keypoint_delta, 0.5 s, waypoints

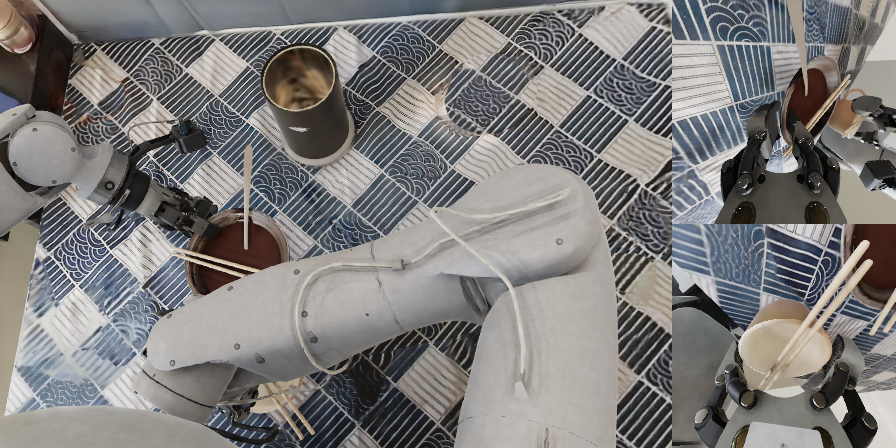R -202 783 43, 0 100 0, 46 0 89, 114. L -296 800 250, 63 75 -22, 54 -62 -57, 8. Camera 867, -13 95 29, 99 14 0

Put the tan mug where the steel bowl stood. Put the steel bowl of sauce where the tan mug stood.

R500498501513501527486499474 L500494503497504506506494496
